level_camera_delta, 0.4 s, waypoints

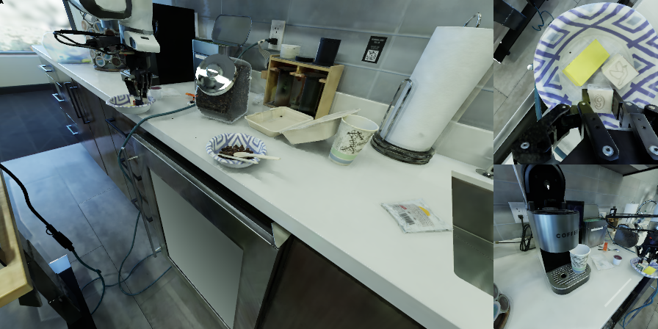R -344 246 699, -13 99 1, 5 0 100, 31. Camera 282, 5 56 82, 100 -10 0

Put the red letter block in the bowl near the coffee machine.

R500499500500500500515
